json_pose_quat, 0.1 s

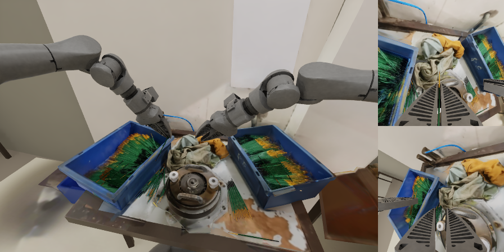R 394 -28 265, 39 54 -75, 7 -83 -56, 23. L 432 110 245, 22 -46 -86, -31 -87 38, 4. Base. Camera -117 26 636, 85 -1 -53, 0 -100 2
{"right": {"position": [0.394, -0.028, 0.265], "rotation": [0.293, -0.934, 0.024, -0.202], "gripper": 0.023}, "left": {"position": [0.432, 0.110, 0.245], "rotation": [0.219, 0.957, -0.128, 0.143], "gripper": 0.004}, "base": [0.000, 0.000, 0.000]}

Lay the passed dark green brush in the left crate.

{"right": {"position": [0.394, -0.029, 0.267], "gripper": 0.024}, "left": {"position": [0.428, 0.133, 0.240], "rotation": [0.202, 0.960, -0.142, 0.135], "gripper": 0.000}}
